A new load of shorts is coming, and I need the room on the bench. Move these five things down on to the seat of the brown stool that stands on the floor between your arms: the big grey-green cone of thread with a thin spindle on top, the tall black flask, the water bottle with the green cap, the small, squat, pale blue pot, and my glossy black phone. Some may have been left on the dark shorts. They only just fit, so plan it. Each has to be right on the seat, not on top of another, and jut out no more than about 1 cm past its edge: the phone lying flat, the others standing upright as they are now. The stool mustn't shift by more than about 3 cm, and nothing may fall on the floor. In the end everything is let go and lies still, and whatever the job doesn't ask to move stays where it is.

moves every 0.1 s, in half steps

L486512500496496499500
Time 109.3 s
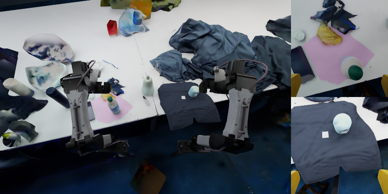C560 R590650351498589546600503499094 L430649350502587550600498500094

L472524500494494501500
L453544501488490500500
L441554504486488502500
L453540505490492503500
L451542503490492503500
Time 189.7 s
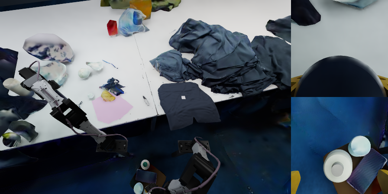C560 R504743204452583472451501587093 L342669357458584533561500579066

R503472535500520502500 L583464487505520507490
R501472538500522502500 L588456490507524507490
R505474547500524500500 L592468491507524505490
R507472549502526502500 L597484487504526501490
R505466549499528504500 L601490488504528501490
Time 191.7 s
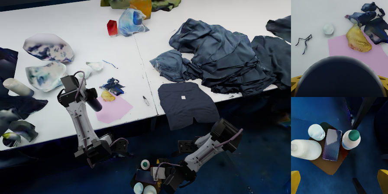C560 R514717242448586499500502600093 L410660345481581556595500532066

R506476555504526503500 L592520477499520496490
R506476555504526503500 L587520474496518497490
R506476555502526502500 L583522471496516497490
R508476556502526502500 L581524471496516497490
R509476554504524503500 L575526470494514497490
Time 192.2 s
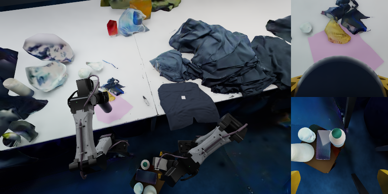C560 R517711253449586506514502599093 L429660342491580559599499515066

R509476554504524503500 L575526468494514497490
R508476556504524503500 L575526468496514499490
R507476553504524503500 L569528467496512499490
R507474553504524503500 L568528465494510499490
R507472553504524503500 L566530465494510501490
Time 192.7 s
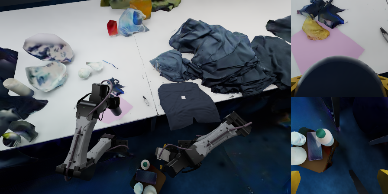C560 R521707264452587513527501596093 L447661336502580560600499497066

R503468549503524505500 L561532466494508501490
R499464548501524504500 L558534464496508501490
R499460548501524504500 L556534459497508504490
R496454546501522506500 L550532459497508504490
R494452542501520508500 L547534456497508504490
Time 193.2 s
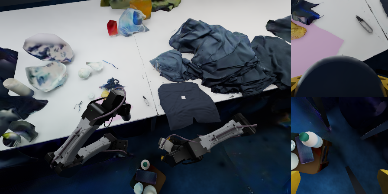C560 R526702275456588521542499591093 L463664328513581557598498480066

R496452544499520506500 L545536456499508506490
R496454544501518504500 L543536456499508506490
R496454542499518504500 L541538455501508506490
R500456542499516504500 L539540455501510506490
R500456540499514504500 L536544457501510508490
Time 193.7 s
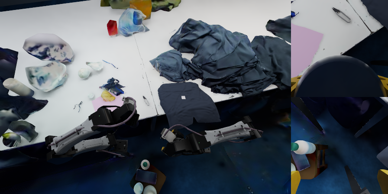C560 R528697285460588527555500584093 L475667318523581554594497465066

R502456541501514504500 L536548457503510508490
R502456543502514502500 L537550455505512509490
R502458543500514502500 L536548459505512507490
R502456543500514502500 L538548461505512505490
R506456543500512502500 L538552459507514505490
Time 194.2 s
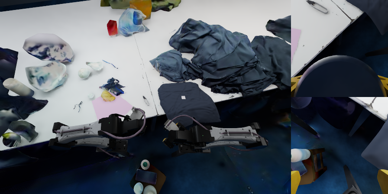C560 R532692295464588532566500575093 L486673306531582549587496450066

R504458541502512502500 L534554460507514507490
R506458543502512502500 L532556458509516509490
R508456544500512500500 L532556458509518507490
R508458544500510500500 L530556460509518507490
R508458544502510502500 L528558460509518507490
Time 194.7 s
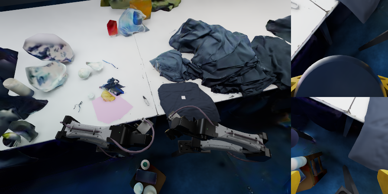C560 R538685306468588536577501564093 L497681293541581541576495435066

R512460544502510502500 L528562460511520508490
R512460542502510500500 L526562461511520508490
R514458542502510500500 L524564461511522508490
R514458544500510500500 L526566459511524508490
R514462544500510500500 L524564461513524510490
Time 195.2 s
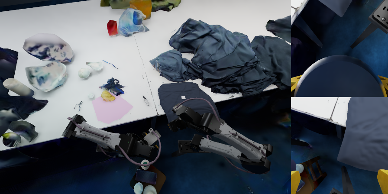C560 R544679315473587541585501553093 L507690281549580534564494423066

R514464544500508500500 L522568461512526512490
R518464545500510500500 L520572458512528512490
R516462543500508500500 L518570458511528510490
R516462543500508500500 L516572458511528510490
R518462545500510500500 L516574458511530510490
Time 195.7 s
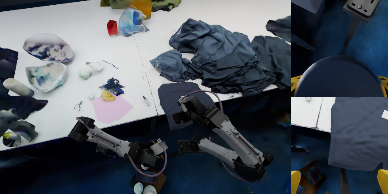C560 R551674323479588544591501542093 L517700270554580526550494413066

R518464545500510500500 L516574460511528510490
R520466547500510500500 L512578459512530512490
R524464548502510502500 L510580457512530512490
R522466547502510502500 L508576459511530510490
R522464547502510500500 L504580458511530510490
